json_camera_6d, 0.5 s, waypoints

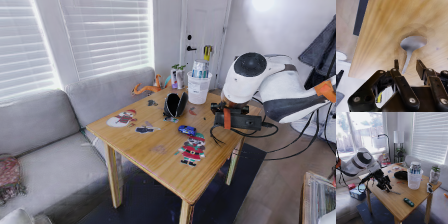R 240 17 734, 13 38 92, -98 -9 18, 39. Camera 410, 1 -86 -51
{"arm": {"position": [0.240, 0.017, 0.734], "rotation": [-0.150, 0.920, -0.363, -0.980, -0.090, 0.177], "gripper": 0.039}}

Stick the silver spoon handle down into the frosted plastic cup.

{"arm": {"position": [0.241, 0.020, 0.737], "rotation": [-0.159, 0.923, -0.350, -0.982, -0.110, 0.155], "gripper": 0.040}}
